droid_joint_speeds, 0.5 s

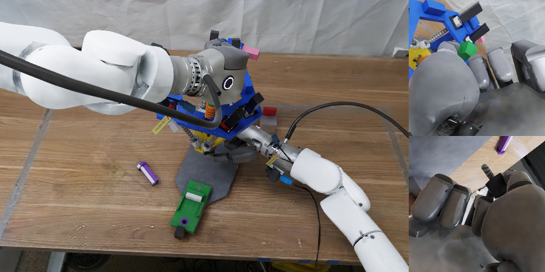R joints -43 -25 -23 -77 -10 27 26, 531 24 110, -20 85 -48, -97 -23 0, 22, tips -28 -152 233, -28 -187 237, -7 -141 131, 15 -145 126, 32 -144 124. L joints -94 39 146 -137 48 9 -12, 516 14 374, 87 13 -47, 16 -99 1, 20, tips -47 146 236, -46 174 236, -18 134 146, 1 139 144, 16 150 121. Camera 2 10 853, 61 3 -79, 5 -100 1

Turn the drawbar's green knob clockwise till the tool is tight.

[0.00, 0.00, 0.00, 0.00, 0.00, 0.00, 0.00, 1.00, 0.000, 0.000, 0.000, 0.000, 0.000, 0.000, 0.000, 0.000, 0.000, 0.000, 0.000, 0.000, 0.000, 0.000, 0.000, 0.04, 0.16, 0.12, 0.48, 0.65, -0.37, 1.16, 1.00, 0.000, 0.000, 0.000, 0.000, 0.000, 0.000, 0.000, 0.000, 0.000, 0.000, 0.000, 0.000, 0.000, 0.000, 0.000]
